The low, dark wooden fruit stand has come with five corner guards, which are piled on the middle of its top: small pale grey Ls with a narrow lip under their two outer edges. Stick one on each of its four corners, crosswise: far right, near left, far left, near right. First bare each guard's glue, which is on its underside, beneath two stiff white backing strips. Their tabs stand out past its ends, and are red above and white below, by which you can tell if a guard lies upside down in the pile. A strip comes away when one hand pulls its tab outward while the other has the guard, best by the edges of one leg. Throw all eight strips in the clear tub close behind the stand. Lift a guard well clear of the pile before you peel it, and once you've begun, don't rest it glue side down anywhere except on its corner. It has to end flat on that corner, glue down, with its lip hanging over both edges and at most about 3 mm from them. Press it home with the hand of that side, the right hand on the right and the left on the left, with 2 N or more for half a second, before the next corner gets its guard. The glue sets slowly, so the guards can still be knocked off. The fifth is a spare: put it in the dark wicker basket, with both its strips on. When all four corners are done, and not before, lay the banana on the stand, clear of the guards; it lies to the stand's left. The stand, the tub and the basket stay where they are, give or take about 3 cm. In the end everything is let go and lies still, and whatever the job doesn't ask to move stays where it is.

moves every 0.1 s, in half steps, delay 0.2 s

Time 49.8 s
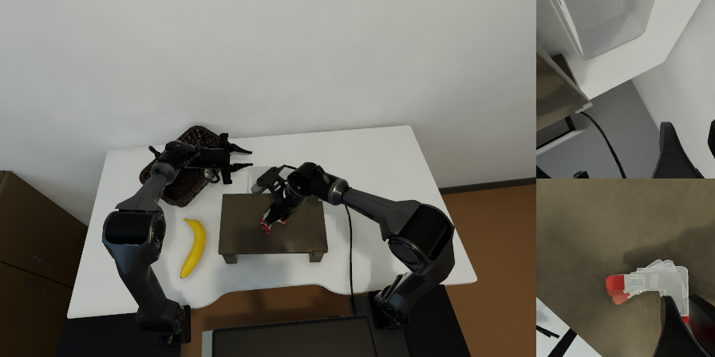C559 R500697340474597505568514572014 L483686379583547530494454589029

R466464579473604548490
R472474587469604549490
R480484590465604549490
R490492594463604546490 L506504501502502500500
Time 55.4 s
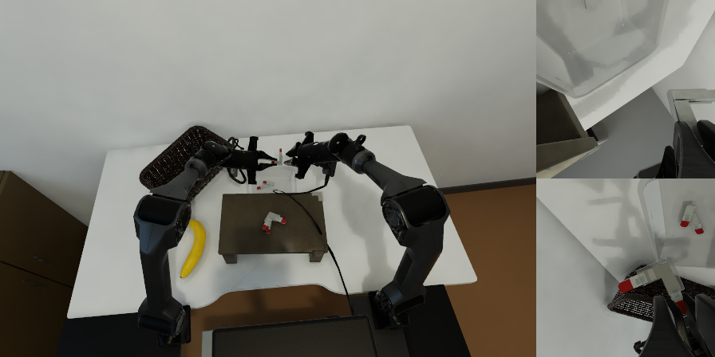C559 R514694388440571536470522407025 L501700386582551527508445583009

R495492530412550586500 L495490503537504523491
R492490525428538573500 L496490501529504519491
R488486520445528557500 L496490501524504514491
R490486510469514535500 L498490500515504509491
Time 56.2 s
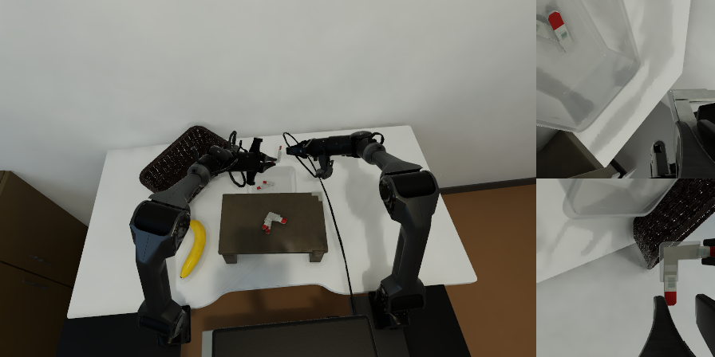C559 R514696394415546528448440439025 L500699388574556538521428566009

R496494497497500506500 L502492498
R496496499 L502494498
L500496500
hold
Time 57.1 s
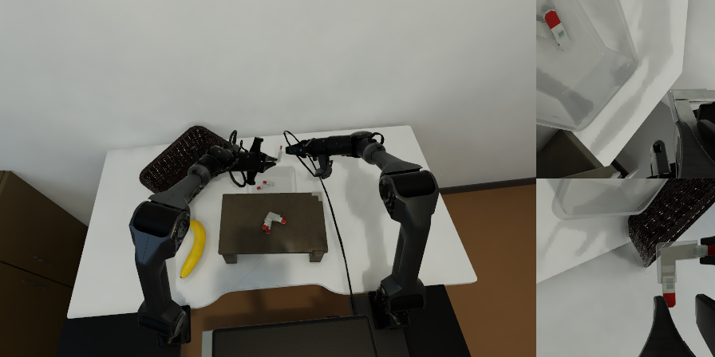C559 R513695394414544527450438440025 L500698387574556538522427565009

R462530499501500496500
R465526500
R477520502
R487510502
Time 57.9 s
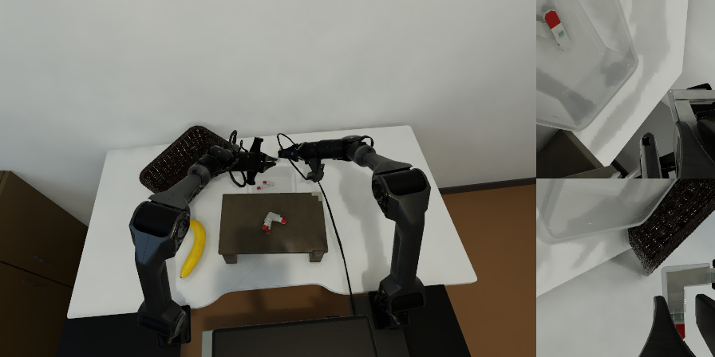C559 R508699393414544526450437441025 L500698387574556538522427565009

hold
hold
hold
hold
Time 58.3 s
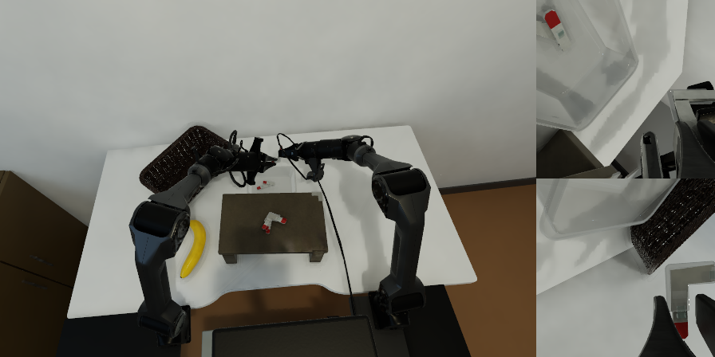C559 R508700394415544527449438441025 L500698387574556538522427565009

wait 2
R498504498
R496506497
R496504497
R498504498
R500504498
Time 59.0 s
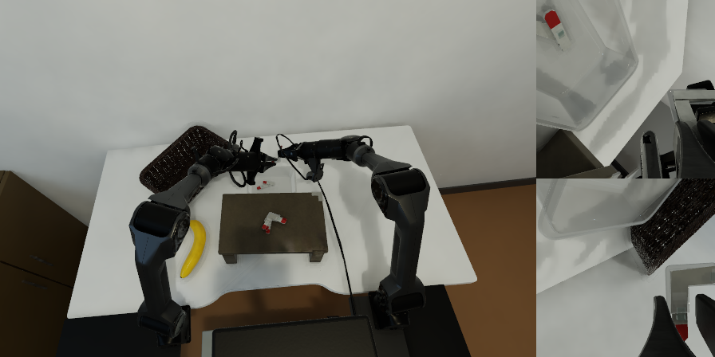C559 R507700394415545527449439440025 L500698387574556538522427565009

R500504498
R500504498498500500483
R500504498498500500483
R500504498498500500492
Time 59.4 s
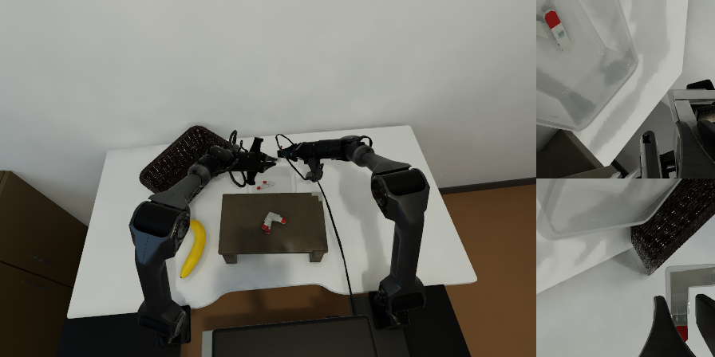C559 R507700394415544527449439440020 L500698387574556538522427565009

R500504498498500500494
R500502498498500500494 L499496496
R500502498498500500494 L495490493
L487482483
L482472476
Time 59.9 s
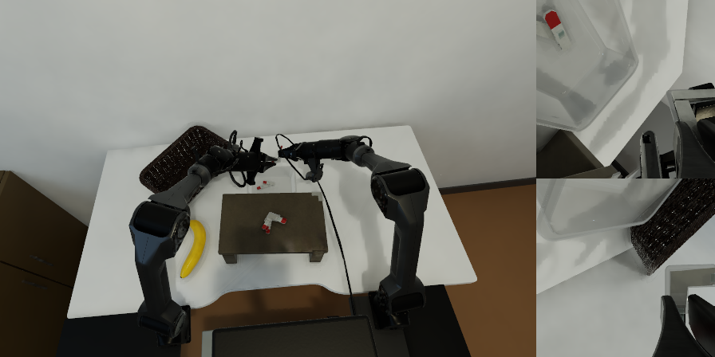C559 R507700394415544527449438440014 L500698387573556538522427565009

L479466472
R507504505 L479462470
R507504505 L483472473
R506500501 L486488475
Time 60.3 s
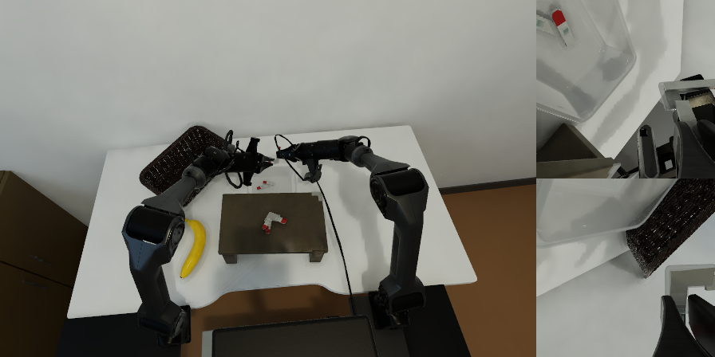C559 R506700393414544526450438440014 L497693385573556540522426563009

R502498500 L491500482
L496504489
L497506493494500499521
R498496498 L499506494494500499521
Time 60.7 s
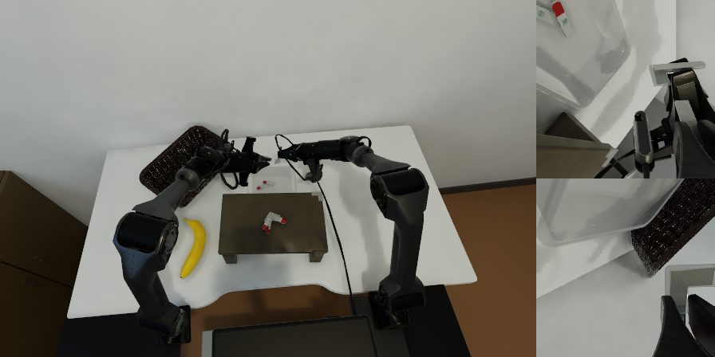C559 R507701394415545527448438441014 L495690382573555540522425563009

R497496493512494492490 L499512494492500499515
R494496491523490484490 L497516491489500496500
R491494484547478466490 L499520494481498491500
R487486479567470453490 L499526494476496486500
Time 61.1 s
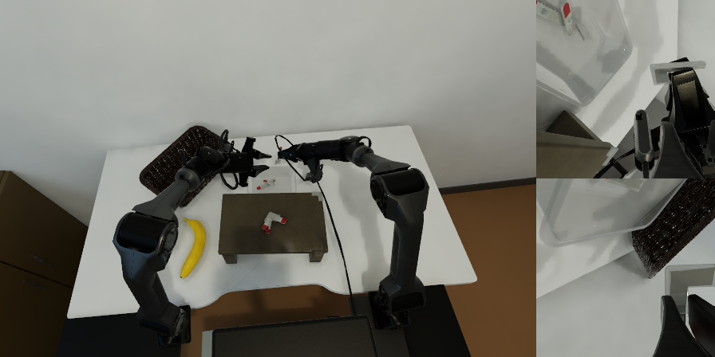C559 R507701394416546527448440439014 L495690382573556539522426564029

R486484477579462443490 L504528499473494483500
R489484480582458439490 L508528503473494481500
R495488485582456439490 L509524508475494481500
R496492487580456437490 L508516514477494480500
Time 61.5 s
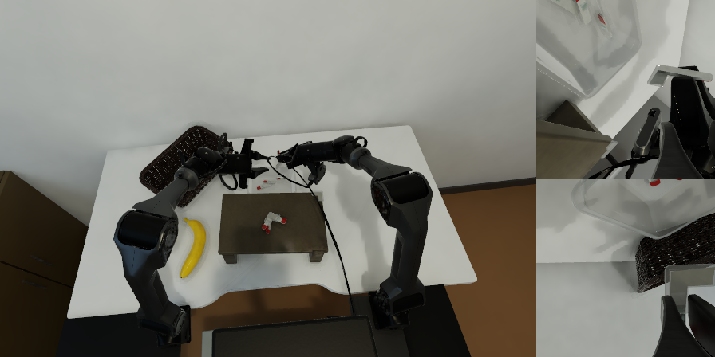C559 R507701392424557531450479416014 L495692380576555535517432571029

R497494491580454439490 L505506517480492478500
R495494493578452439490 L502500521480492478500
R496490497564460450490 L499496516483494481500
R496488499550468460490 L498494514486494485500
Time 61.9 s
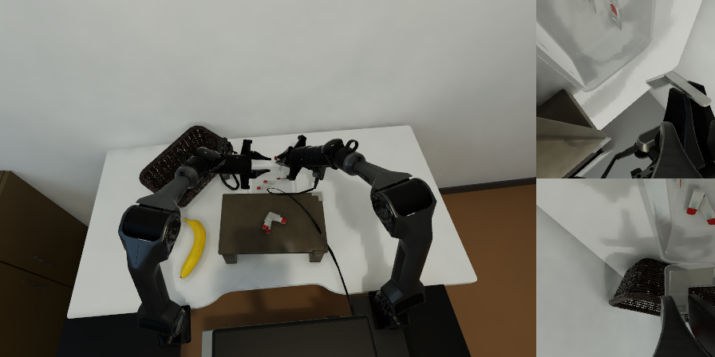C559 R507700390436567539477531408014 L496695381580551532508439579029

R498486502530482477490 L499496508492496490500
R498486502518492489490 L501500506493498493500
R498486502511496496490 L503502505495498495500
R498484502508498499490 L503502505497500495500
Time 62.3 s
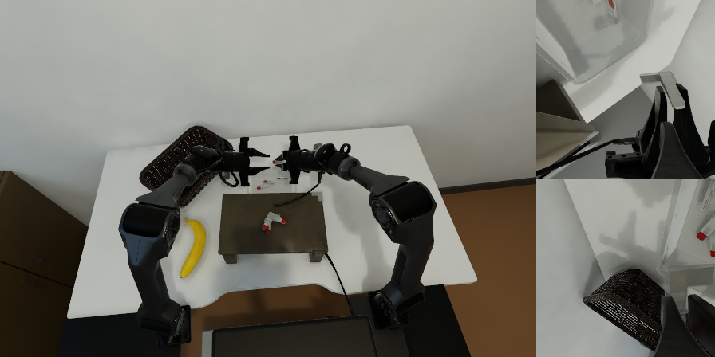C559 R506700390443569544501554416014 L495694383581548532502443582029

R496484501506500499490 L503504505
R496484501 L503502505
R496488501 L504502503
R498492502
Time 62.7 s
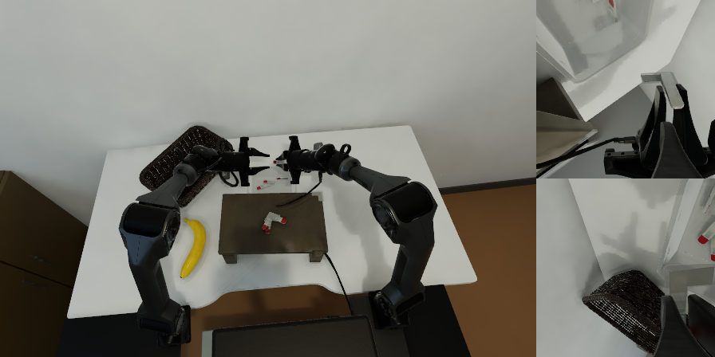C559 R506699390443569545502556417014 L495694383582548532501443582029

R498496502
hold
hold
hold
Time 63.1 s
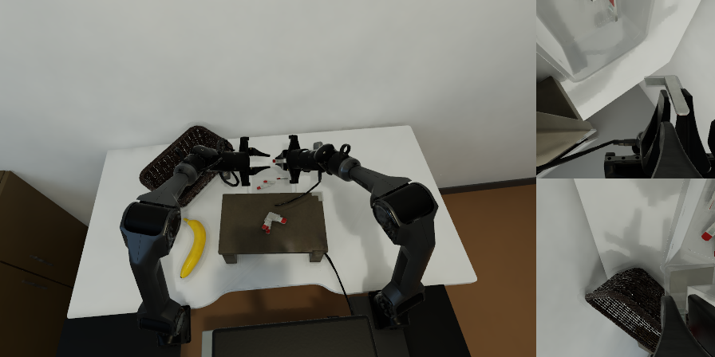C559 R506698390443569546502557418014 L496694383582547531501444583029

hold
L507506505498500500500
L514512511496502497500
L526520515494502497500
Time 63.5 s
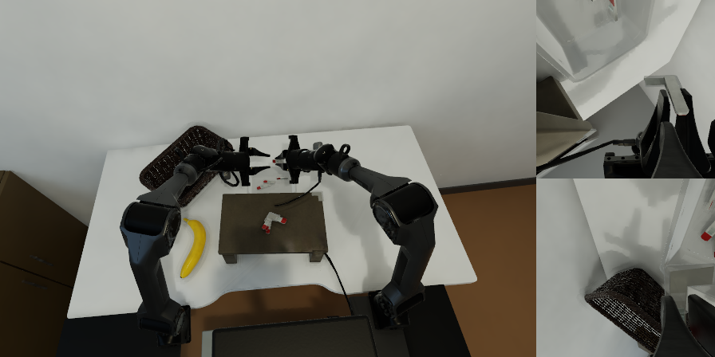C559 R506698390444569546502557418014 L496694383583547531501444583029

L534526514494502497500
L533522510
L527514507
L515506505
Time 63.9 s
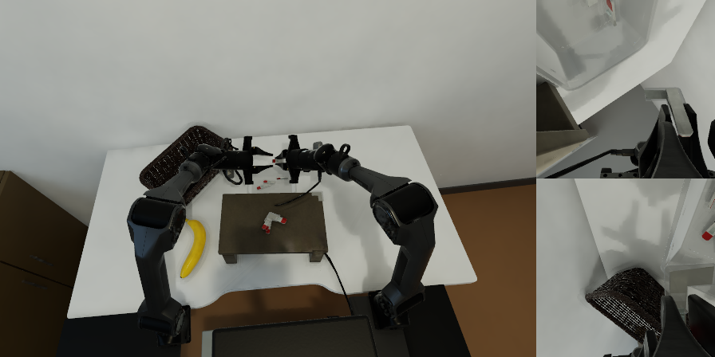C559 R506698390443569546502557418014 L499698386583547529501445584029

L508502503
L504502503
L504502503
L504502503500498500471
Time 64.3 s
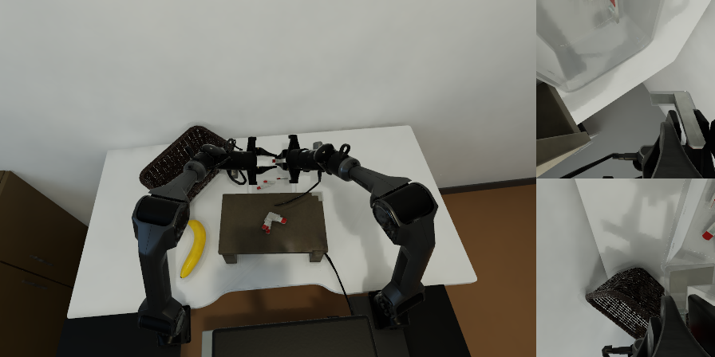C559 R506698390443568546502557418014 L501699386584546528501446584029

L502502502500498500471
L502502502500498500485
L502502500500500502491
L496498497500500502491
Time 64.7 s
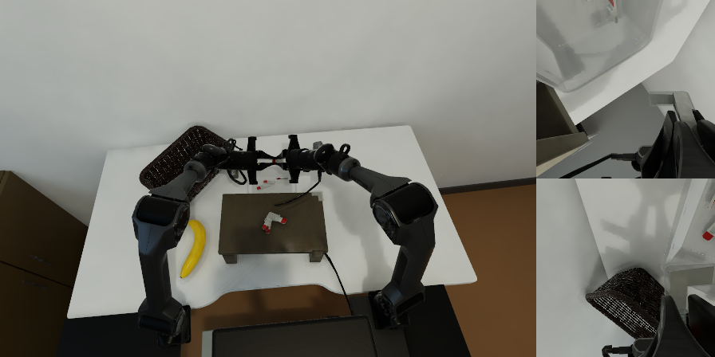C559 R506698390443568546502557418014 L501699387584546529501446584010

L493492495500500502491
L484484489
L473474481
L468466474
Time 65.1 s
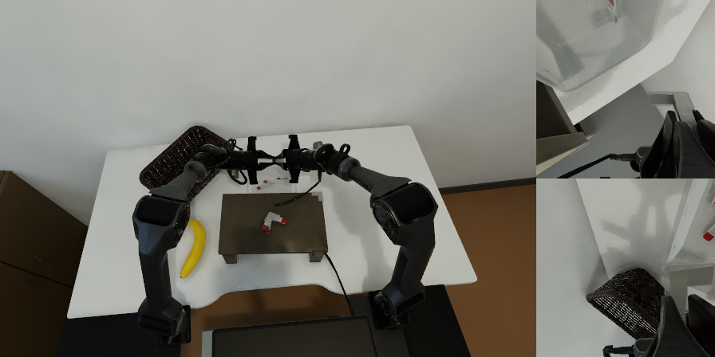C559 R506698390444568546502557418014 L501699387584546529500447585010

R504502499 L466460472
R508506501 L470464474
R508506501 L476472475
R506506501 L483482481
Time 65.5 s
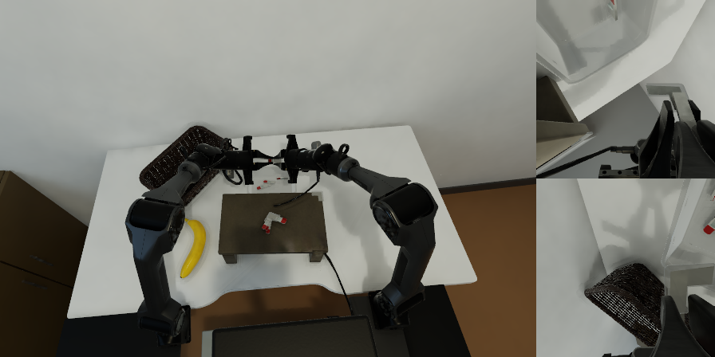C559 R504697390443568546503557418014 L498695385583547530500446584010

R504506499 L488488486
R502506498 L492494488498502500521
R500504498 L494496489498502500521
R475490479514474490490 L471484483500498500491
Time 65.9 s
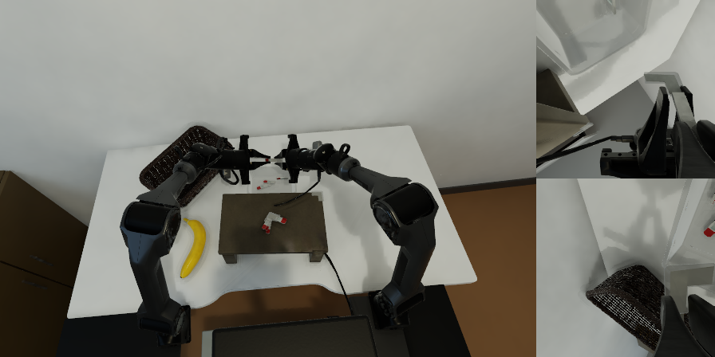C559 R505697390443568546502557418014 L496693383583546530500446584012

R451478457526450478490 L450474475500492500478
R423466428542420467490 L419476453509498516490
R405456404552402460490 L402480434520504534500
R407458394558390459490 L393502416536526563500
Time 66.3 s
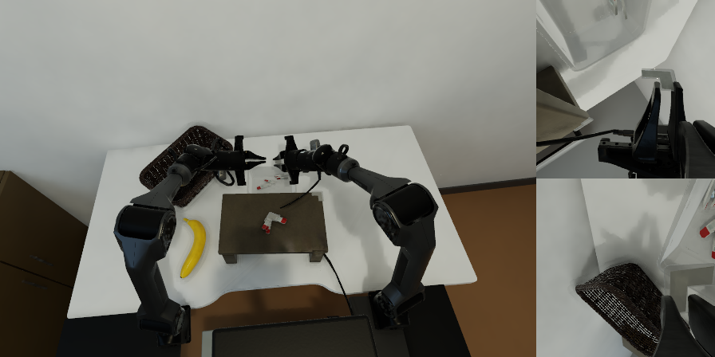C559 R502697387442569544518563424014 L491690381582547532498446584003

R414466389560388458490 L392520410544542583500
R427478387560388458490 L381528414548552598500
R437486387560388458490 L370528420549556604500
R449494389560388460490 L356518430546556608500
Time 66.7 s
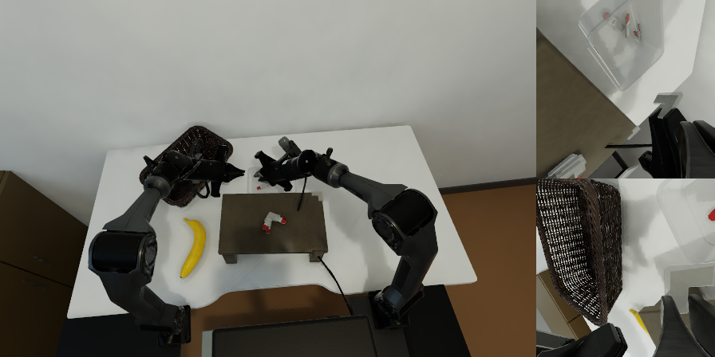C559 R486692370437573527567569471014 L474688369568566532529435571003

R456498393560388460490 L344508438544556609500
R468504397558388459490 L339492447539554611500
R475508400556386459490 L338480451535552610500
R486518406554386459490 L366476464527542590500
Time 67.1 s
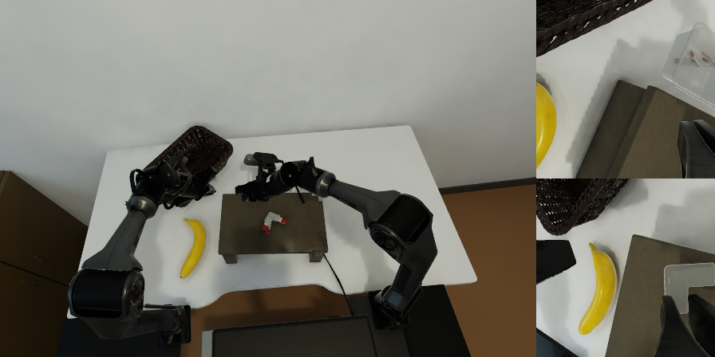C559 R477693351443581513578550538014 L451689357533588534581455537003

R493530411550386458490 L395474475520532571500
R499536427543396461490 L439484487511518541500
R503540440537408464490 L468492496506508521500
R499526461523440476490 L486496501505502509500
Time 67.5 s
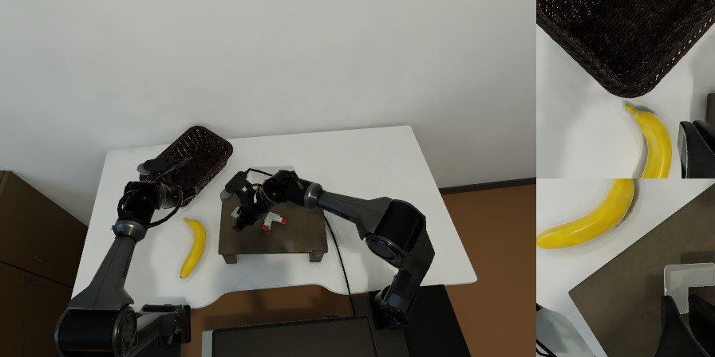C559 R474696335457590505543516589014 L432684351500590543599495511003

R494514477510468488490 L491498503
R490504486503486494490 L494498501
R488502488500494498490 L494498501
R490502488 L496498501
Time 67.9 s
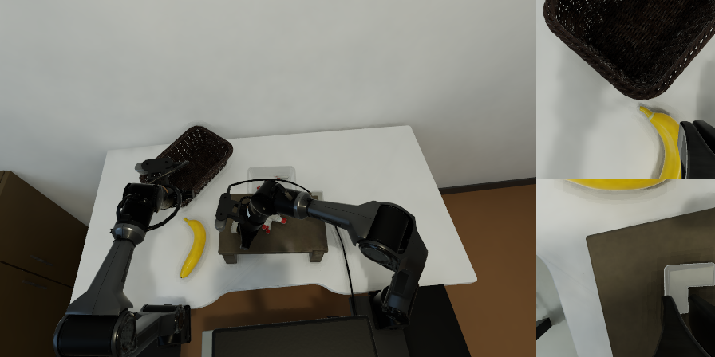C559 R475701328467594504512501599014 L430683351496590544600500509003

R490502486500494498490
R492502490
R493502493
R493500495
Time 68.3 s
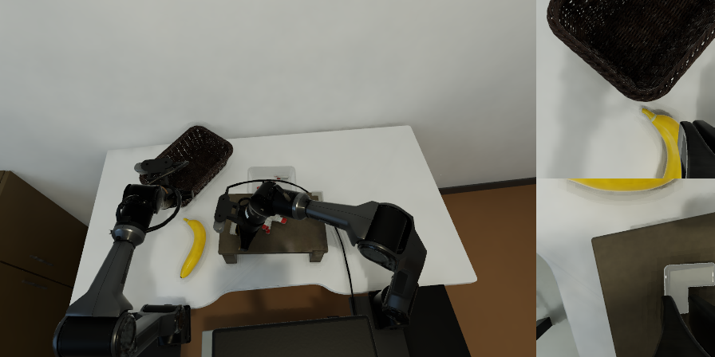C559 R474701327467594503511500599014 L429683351495589545600501508003

R493500495
R495500493
R497500493
R499500496
hold
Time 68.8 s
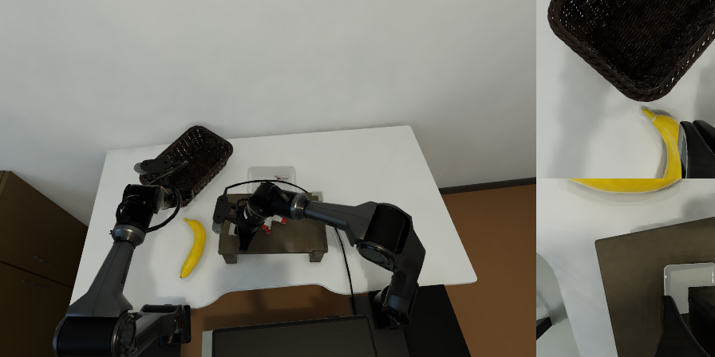C559 R473701326467594503510500599014 L429683351495589545600501509003

hold
hold
R492502490500498500490
R483504481500494500490
R470506462500488500490
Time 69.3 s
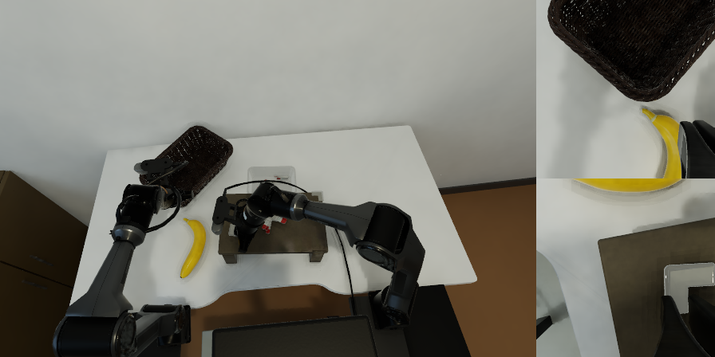C559 R473701326467595503509500600014 L429683351495589545600501509003

R462508449500484502490
R466508451500484500490
R474506463500488500490
R482506476500492500490
